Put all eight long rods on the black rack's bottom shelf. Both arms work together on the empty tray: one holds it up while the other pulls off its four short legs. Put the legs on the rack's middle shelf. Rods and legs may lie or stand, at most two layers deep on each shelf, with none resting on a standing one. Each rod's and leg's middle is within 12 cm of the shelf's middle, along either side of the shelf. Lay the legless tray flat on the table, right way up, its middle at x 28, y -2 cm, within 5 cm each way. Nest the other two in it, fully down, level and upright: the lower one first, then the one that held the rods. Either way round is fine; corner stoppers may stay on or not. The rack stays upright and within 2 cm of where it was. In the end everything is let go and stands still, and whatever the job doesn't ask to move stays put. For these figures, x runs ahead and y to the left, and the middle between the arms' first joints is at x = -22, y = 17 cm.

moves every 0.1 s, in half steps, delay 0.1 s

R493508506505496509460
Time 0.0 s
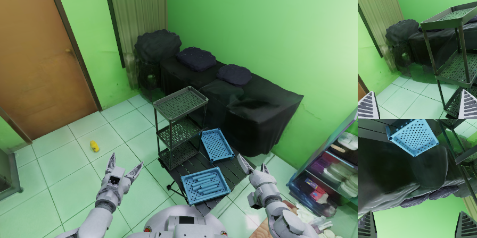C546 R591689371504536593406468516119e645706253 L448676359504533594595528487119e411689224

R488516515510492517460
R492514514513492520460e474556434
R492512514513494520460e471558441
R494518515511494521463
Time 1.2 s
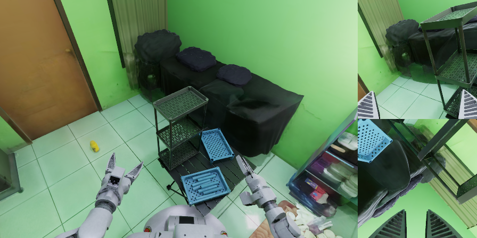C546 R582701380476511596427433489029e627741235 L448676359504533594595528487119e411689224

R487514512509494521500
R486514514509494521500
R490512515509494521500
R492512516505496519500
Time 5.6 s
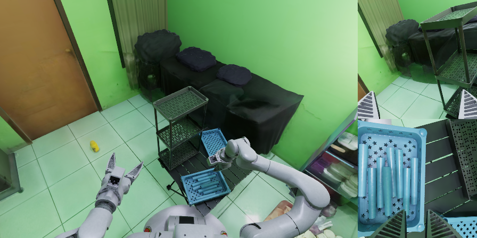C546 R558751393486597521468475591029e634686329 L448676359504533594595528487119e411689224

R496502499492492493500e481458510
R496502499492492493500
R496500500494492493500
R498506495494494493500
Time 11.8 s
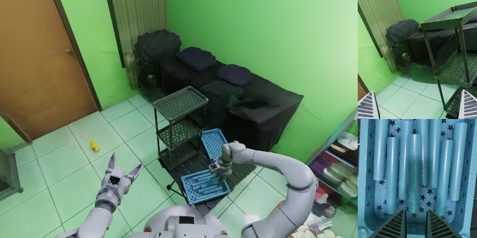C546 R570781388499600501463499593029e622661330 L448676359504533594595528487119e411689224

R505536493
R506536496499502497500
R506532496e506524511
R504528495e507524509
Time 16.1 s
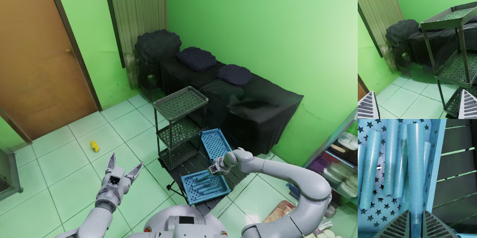C546 R560775399482594528455467583016e633667320 L448676359504533594595528487119e411689224

R480502522515496510490
R484504519514496508490
R484506518514494508490
R482506519516494508490
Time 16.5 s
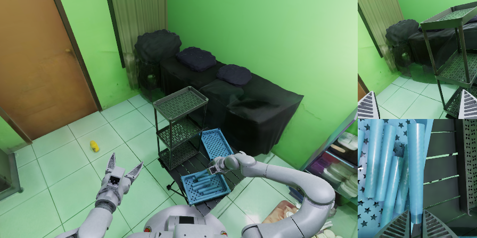C546 R556775404476590537455456578015e636672318 L448676359504533594595528487119e411689224

R478504517515494510490
R481506516513494510490e518540488
R481506516512494507490e516542491
R476506516512494509490
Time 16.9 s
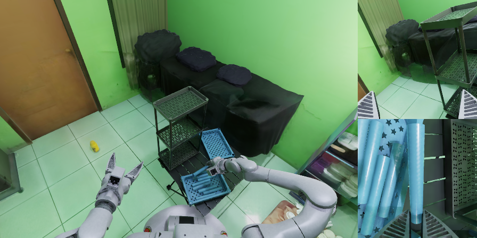C546 R552775409468583546454444569015e639678315 L448676359504533594595528487119e411689224

R479506520513494510490
R480506518514494508490
R482508514512496507490
R482510514509496506490e505530504
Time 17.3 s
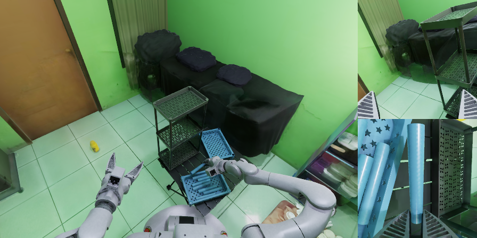C546 R548775413462576552455436562015e641683314 L448676359504533594595528487119e411689224

R483512517507496505490e503528510
R482512519507498505490
R482508519507498505490
R483508521
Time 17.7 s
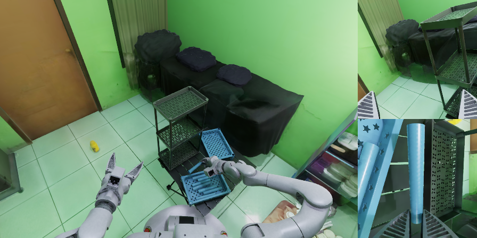C546 R543776417457571555457430557015e641687317 L448676359504533594595528487119e411689224

R485510522
R484512519502500501490
R485512522e490512524
R485512522502500501490
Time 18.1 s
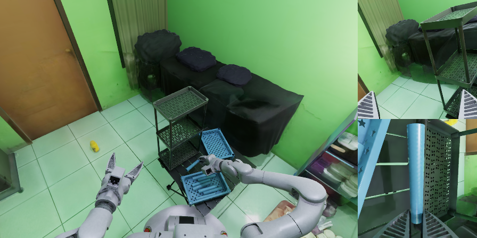C546 R540776421456570556457428555015e639687321 L448676359504533594595528487119e411689224

R488518519
R485514522502502501490
R485512522
R485512522502500501490
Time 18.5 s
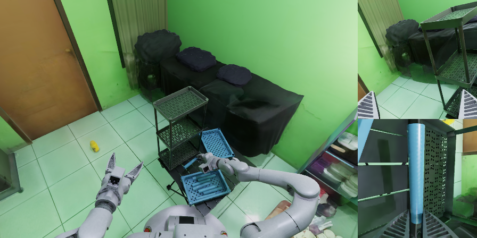C546 R536777426455569557458427554015e636688326 L448676359504533594595528487119e411689224

R484510524
R481512521502500501490
R480512518
R484512518501500503490
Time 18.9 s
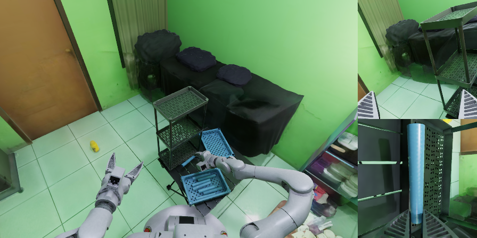C546 R533778430455567558458426553015e634689331 L448676359504533594595528487119e411689224

R485510522e488518519
R481510521
R482516519500500500490
R482514519
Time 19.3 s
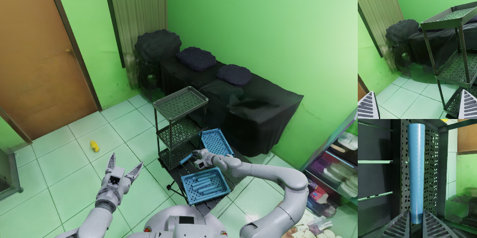C546 R529779435454566559459425552015e631691335 L448676359504533594595528487119e411689224

R481512521502500501490
R481510521
R481512521502500501490
R481508521e487520516
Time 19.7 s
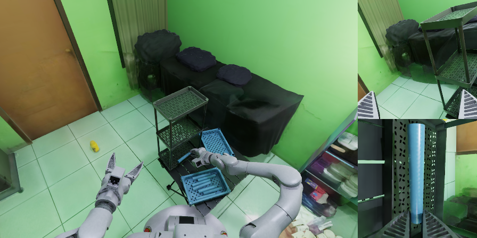C546 R526780439453565560460424551015e628693339 L448676359504533594595528487119e411689224

R482510519501500503490e487522516
R486516520
R481512521502500501490
R477508519
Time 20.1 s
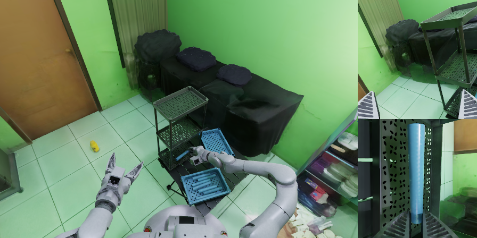C546 R522781444453564561461423550015e625696342 L448676359504533594595528487119e411689224

R477510519502500501490
R477510519
R479512520501500503490
R481510521e486524514
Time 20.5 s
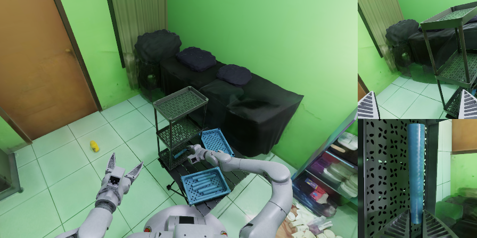C546 R518782449452562562462422549015e621698346 L448676359504533594595528487119e411689224

R478510517502500501490
R481514516
R481512521502500501490
R480508522
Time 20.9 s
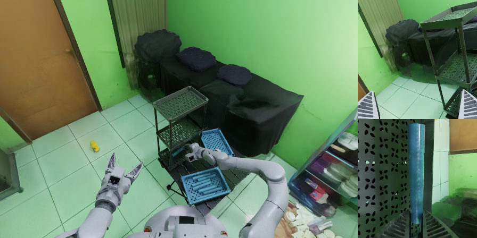C546 R515783452452561563462421549015e618701348 L448676359504533594595528487119e411689224

R477510519502500501490
R476510518501500503490
R477510519501500503490
R480510518
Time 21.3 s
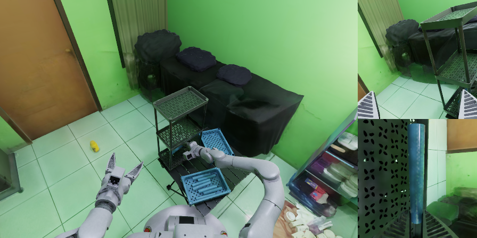C546 R511784458451560564464420548015e614704351 L448676359504533594595528487119e411689224

R479510515502498501490
R482512514e486526508
R484512509e490524505
R491522505
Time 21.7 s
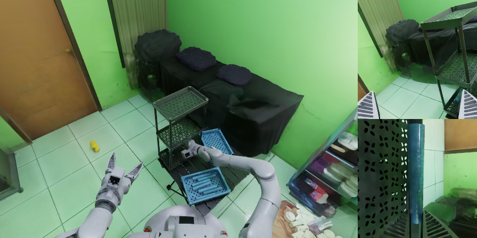C546 R508785461451559564464419547015e611707353 L448676359504533594595528487119e411689224

R490518505
R490516505
R490514503
R490512503
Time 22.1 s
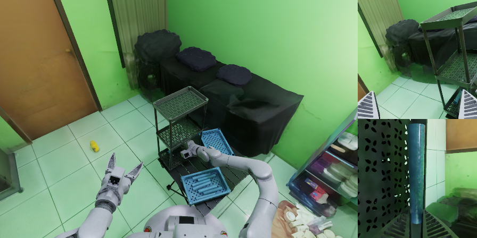C546 R507789462451559564464420547015e609709353 L448676359504533594595528487119e411689224

R490510505
R492506503
R494504500502500501514
R494500498502500501513
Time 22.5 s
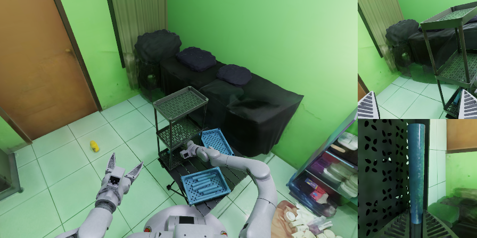C546 R506790463451559564464419547016e608710354 L448676359504533594595528487119e411689224

R496502499502500501511
hold
R503490499
R503476497
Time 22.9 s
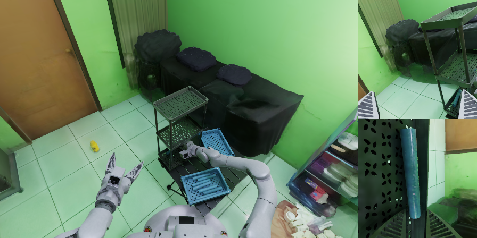C546 R505790462450559564465419547026e608710354 L448676359504533594595528487119e411689224

R507466498
R506474502
R505488504
R503494503
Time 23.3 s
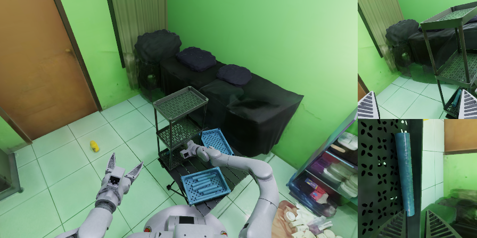C546 R506786462450558564464419546026e609708353 L448676359504533594595528487119e411689224

R503496503
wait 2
R507496492498500499500
R516492482
R519492479497500497500
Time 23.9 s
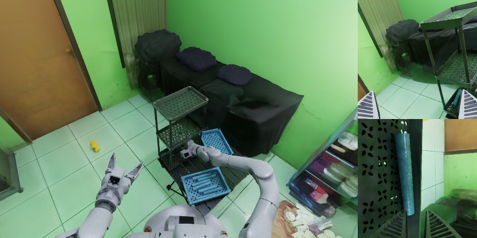C546 R507785460450559564464419547026e611707352 L448676359504533594595528487119e411689224

R523496479
R523494479497500497500
R524494477
R523494479497502497500
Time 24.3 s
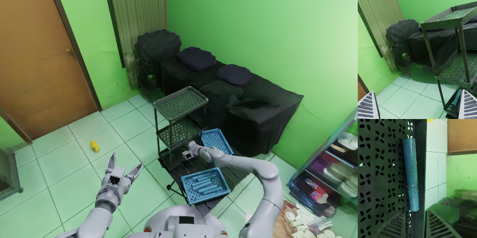C546 R510783456451561562463421548026e614704350 L448676359504533594595528487119e411689224

R523496479
R523494479497500497500
R524496477497500497500
R519494479497500497500e521500485
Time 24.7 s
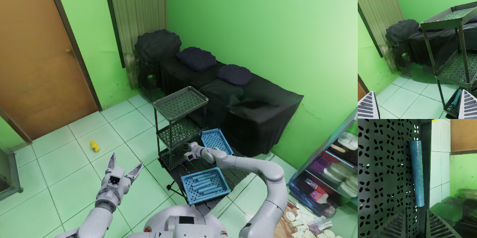C546 R514782452452563561462422550026e618702348 L448676359504533594595528487119e411689224

R520496478e519504484
R521496478497500497500
R522498476
R523492481497500497500
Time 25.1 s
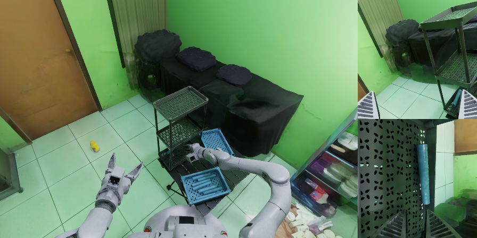C546 R517781447453565559460424552026e621701345 L448676359504533594595528487119e411689224

R523494479
R521494478497502497500
R522496476
R521494480499500497500e517502483
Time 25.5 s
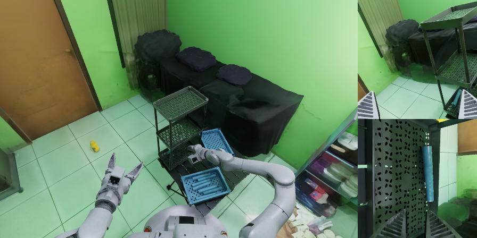C546 R520779443454567558459426553026e625699342 L448676359504533594595528487119e411689224

R523496479497500497500
R521494480497502497500
R521494478497502497500
R523496479495502496500
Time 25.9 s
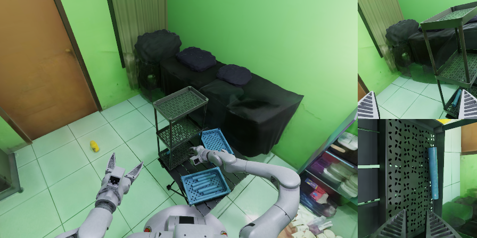C546 R525778438456569557458428555026e628698339 L448676359504533594595528487119e411689224

R523496479495502496500
R521496478495502496500
R521496478
R523498479495502496500e513504484
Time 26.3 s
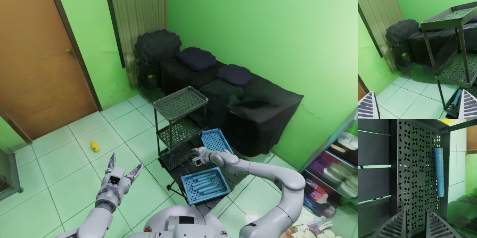C546 R528777433458572555457431558026e630697336 L448676359504533594595528487119e411689224

R525500480493504495500e511504487
R523500481493504495500
R521502478491504494500
R523496481491506494500
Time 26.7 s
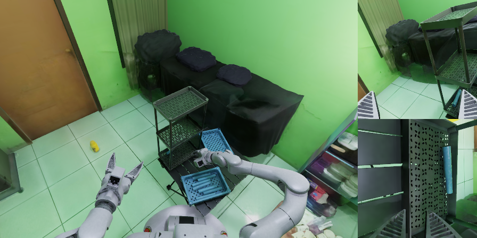C546 R533777429462577551456436563026e632696334 L448676359504533594595528487119e411689224

R523496481491506494500
R522496483491506494500
R522496483491506494500
R522496483491504494500
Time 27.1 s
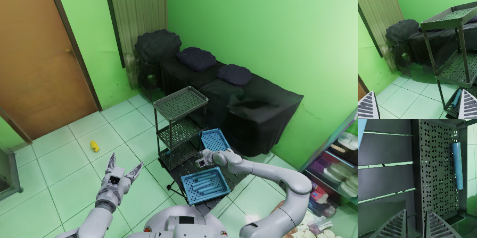C546 R537777425466581548456442568026e632694334 L448676359504533594595528487119e411689224

R520496482491504494500e503500497
R522498483491506496500e503502497
R525506480489506496500
R524506477490506494500
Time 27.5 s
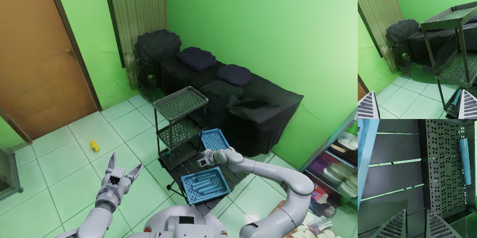C546 R541777420471586542456449574026e632693333 L448676359504533594595528487119e411689224

R524498484491506494500
R522500483491506494500
R522500483491506494500
R524500484491506494500
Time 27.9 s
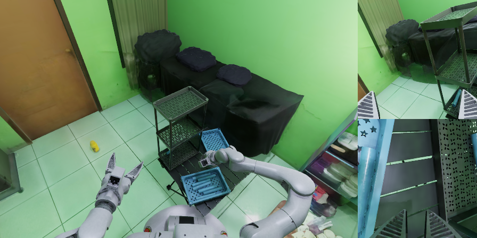C546 R545777417475589538458455578026e632691333 L448676359504533594595528487119e411689224

R524500482490506494500
R524500482490506494500
R524500482490506494500
R522500483491506494500e499502504
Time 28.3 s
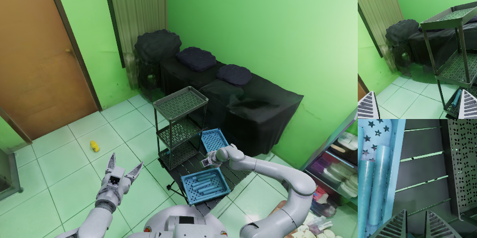C546 R550777412481593531459463584026e632690333 L448676359504533594595528487119e411689224

R524500484492506493500e498504506
R524506482490506494500
R523506479490506494500
R520502482491506494500
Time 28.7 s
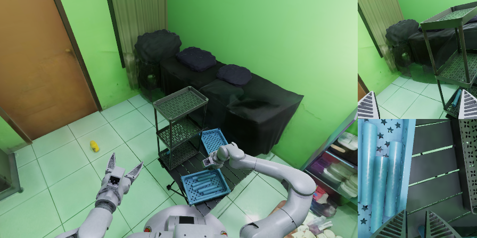C546 R554777409485595527461470587026e631689334 L448676359504533594595528487119e411689224

R519500484491506494500
R520500487491504494500
R517500490493504495500
R515502489495504496500
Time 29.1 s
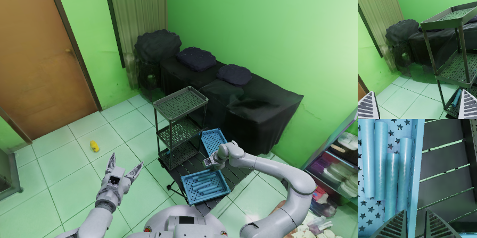C546 R558777405489597521463476590026e631688334 L448676359504533594595528487119e411689224

R515504489495504496500
R513504488494504498500e496480499
R513502490494504498500e494476500
R510494497497500497500
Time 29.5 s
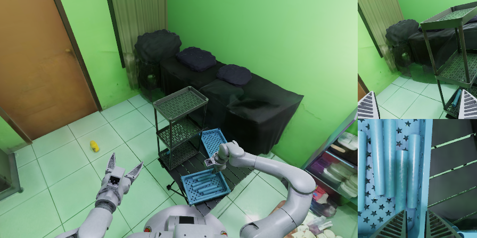C546 R561777402492598517466481592026e630686334 L448676359504533594595528487119e411689224

R508498497497500497500
R507502492
R507502492497502497500
R508502490e494480500
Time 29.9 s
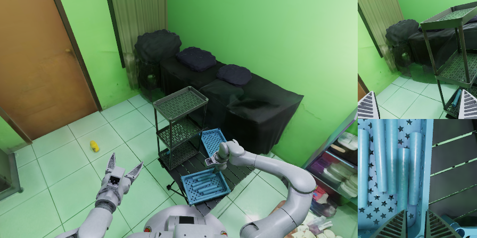C546 R562777402493599516466483592026e630684334 L448676359504533594595528487119e411689224

R509502493496502499500e494478500
R506496500
R504498500499500497500
R506502496
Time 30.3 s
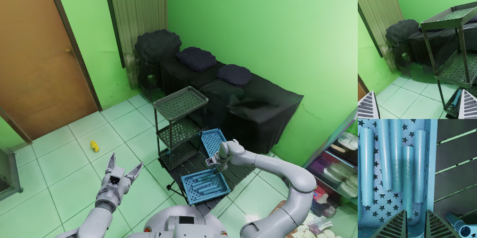C546 R563777400494599514466485593026e629681334 L448676359504533594595528487119e411689224

R507502494496502499500
R509502495e494480500
R509502495497502497500e491476501
R504494501
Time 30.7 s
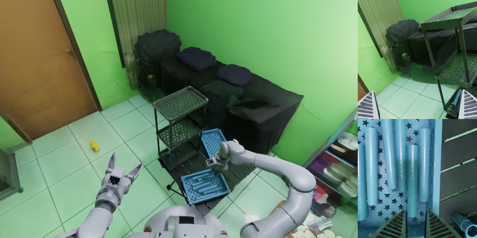C546 R564778399495599511468488594026e629680334 L448676359504533594595528487119e411689224

R505500498499500497500
R507502494
R506502496
R504502500e496488500
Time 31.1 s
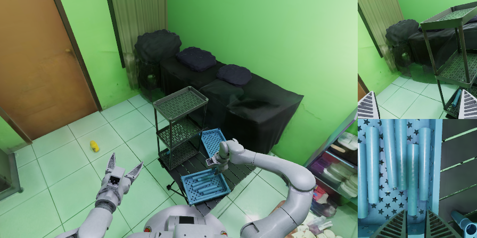C546 R565777399496599511467488594026e628678334 L448676359504533594595528487119e411689224

R504504500e496490500
hold
hold
hold
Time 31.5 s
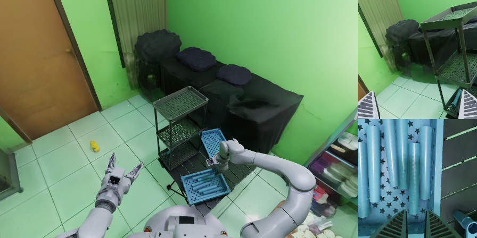C546 R565777398497599511468489594026e628677334 L448676359504533594595528487119e411689224

R500512500
R500524500
R501534498
R501538496
R503538497
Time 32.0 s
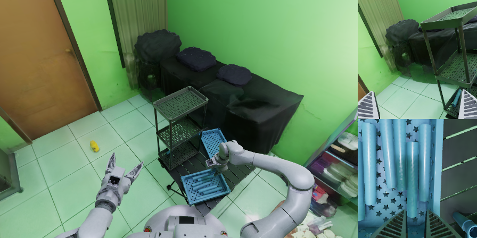C546 R565781399496599511468488594026e628679335 L448676359504533594595528487119e411689224

R504538495498498499500
R504538495
R501530496
R501524496
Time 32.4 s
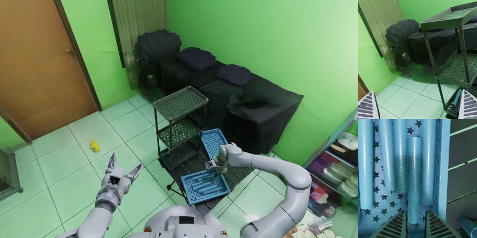C546 R565787399496599511467488594026e628681335 L448676359504533594595528487119e411689224

R501522498
R501516498
R503510497
R503506499499500497482
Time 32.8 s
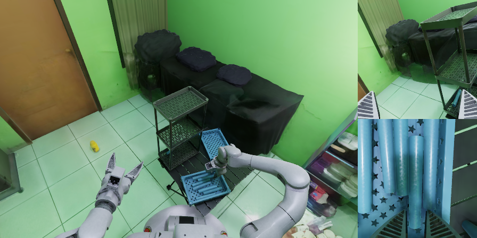C546 R565789399496599511467489594026e627682336 L448676359504533594595528487119e411689224

R503506499498500499482
R503506499500500500493
R501506496500500500494
R501494496498500499494
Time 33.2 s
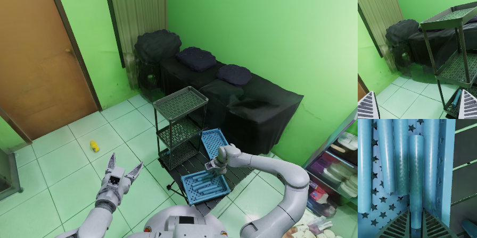C546 R565789399496599511467488594015e627681336 L448676359504533594595528487119e411689224

R503482497498500499494
R501472498
R497468501
R497466501
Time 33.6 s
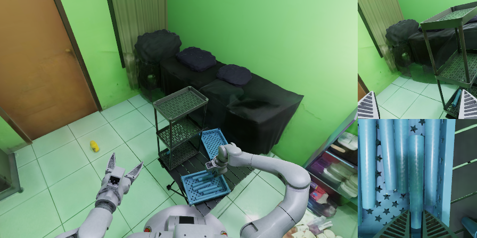C546 R566786398497599510467490594015e627680335 L448676359504533594595528487119e411689224

R497466501
R497466503
R497466503
R497466501
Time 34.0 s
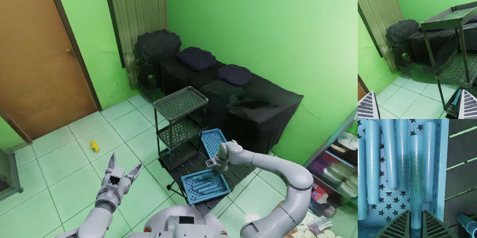C546 R566780399497599510467490594015e627678334 L448676359504533594595528487119e411689224

R497470501
R499482502
R499492502
hold
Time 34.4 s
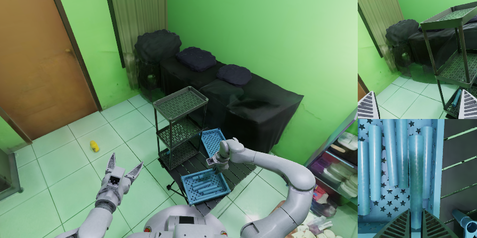C546 R566776399497599510467490594015e628677333 L448676359504533594595528487119e411689224

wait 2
R490498509509496506490
R480498518518490509490
R479500522522488511504
R480504518521490513500
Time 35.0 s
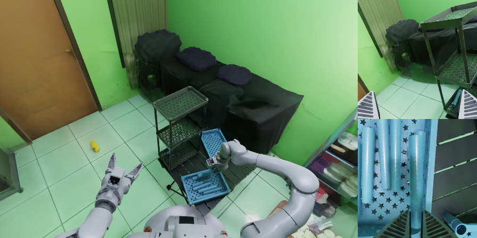C546 R562775402491598520463478590015e631679330 L448676359504533594595528487119e411689224

R480502518521490513500
R480502518519488512490
R479502520520488510490
R479502520522490511504
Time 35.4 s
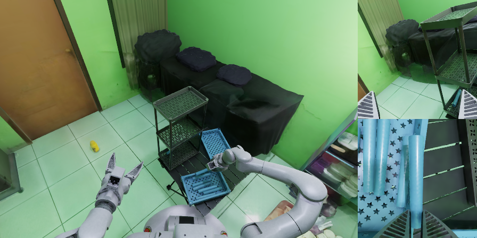C546 R558775407481593533458462583015e637684324 L448676359504533594595528487119e411689224

R478502517521490513500
R478502517519488512500e525546465
R478502517519488512490
R476508512518490514490
